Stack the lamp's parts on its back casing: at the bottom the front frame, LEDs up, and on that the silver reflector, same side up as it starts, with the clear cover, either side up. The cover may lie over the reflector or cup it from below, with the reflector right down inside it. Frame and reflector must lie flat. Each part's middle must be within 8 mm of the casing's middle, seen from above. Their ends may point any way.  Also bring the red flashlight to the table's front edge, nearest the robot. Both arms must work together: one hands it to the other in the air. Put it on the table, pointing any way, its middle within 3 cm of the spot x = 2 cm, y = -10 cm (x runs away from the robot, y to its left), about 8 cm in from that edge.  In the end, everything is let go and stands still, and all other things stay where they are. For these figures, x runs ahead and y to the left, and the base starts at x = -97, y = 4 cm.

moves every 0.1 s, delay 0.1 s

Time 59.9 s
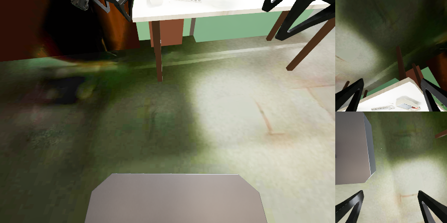C559 R550534318473596503507499600084e630484278 L465562378511598518415500553091e425490303

B518491504
B518491503
B518491503
B518491503
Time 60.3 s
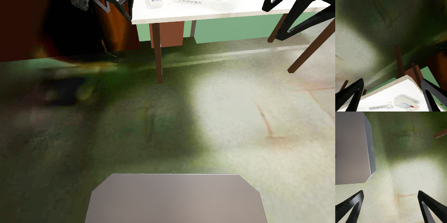C560 R544535316473596503509499600084e624484275 L461562378511598518416500554091e420491304

B518491504
B518491504
B519491504
B519491503
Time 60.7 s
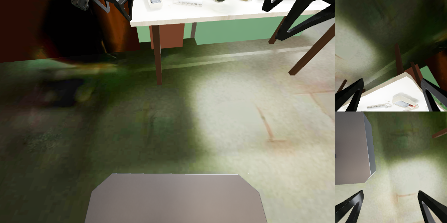C560 R544534316473596503508499600084e624484275 L461562378511598518416500554091e420490304

B519491503
B518491504
B518491504
B518491504
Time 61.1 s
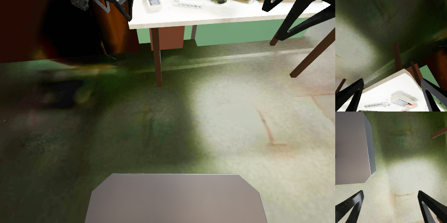C559 R546535318473596503508499600084e626485278 L463563380511598518416500554091e422491306

B518491503
B518491503
B518491504
B518491504
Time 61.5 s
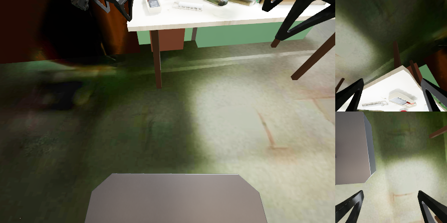C559 R545535317473596503507499600084e625485278 L461563378511598518415500553091e421491304

B518491504
B518491504
B518490503
B518490503
